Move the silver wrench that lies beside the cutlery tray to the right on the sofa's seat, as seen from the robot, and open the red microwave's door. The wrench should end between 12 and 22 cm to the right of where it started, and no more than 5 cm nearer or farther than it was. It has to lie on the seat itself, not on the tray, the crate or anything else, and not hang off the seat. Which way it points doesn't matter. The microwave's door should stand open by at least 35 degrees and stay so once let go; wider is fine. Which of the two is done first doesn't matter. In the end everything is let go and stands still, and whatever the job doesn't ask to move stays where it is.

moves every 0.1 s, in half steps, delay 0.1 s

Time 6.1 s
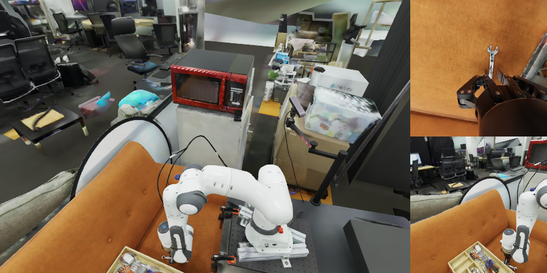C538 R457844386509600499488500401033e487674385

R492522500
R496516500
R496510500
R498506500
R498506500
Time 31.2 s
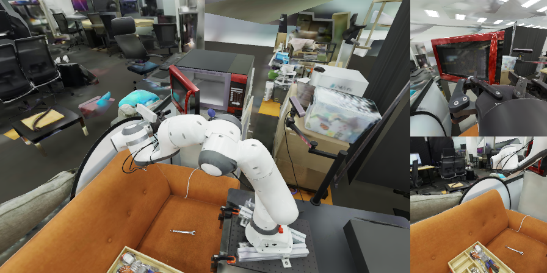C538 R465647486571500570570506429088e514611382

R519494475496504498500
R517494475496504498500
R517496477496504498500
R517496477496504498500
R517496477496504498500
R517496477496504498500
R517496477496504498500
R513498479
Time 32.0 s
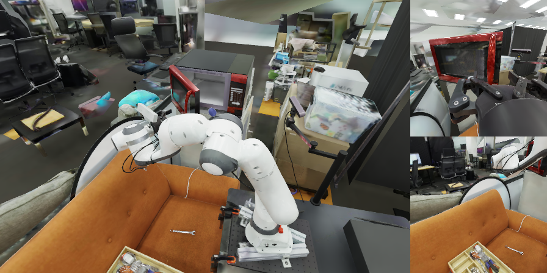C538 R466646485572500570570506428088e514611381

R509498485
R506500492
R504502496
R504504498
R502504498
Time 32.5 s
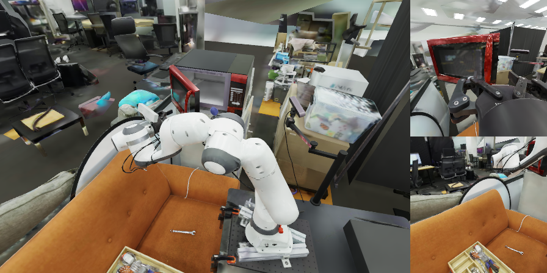C538 R467646483572500570569505428088e516610381

R502502498
hold
hold
hold
hold
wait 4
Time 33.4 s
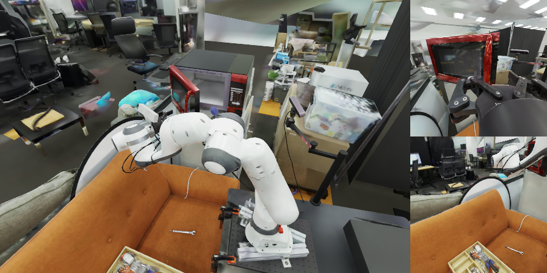C538 R467646483572500569569504428088e516609381

hold
hold
hold
hold
hold
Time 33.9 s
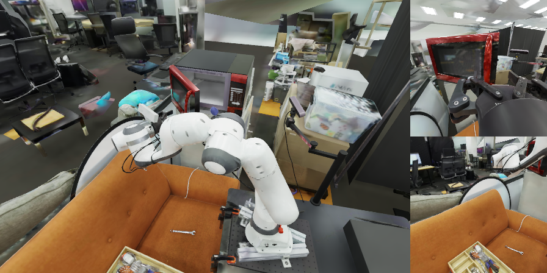C538 R467646483572501569569504428088e516609381

done
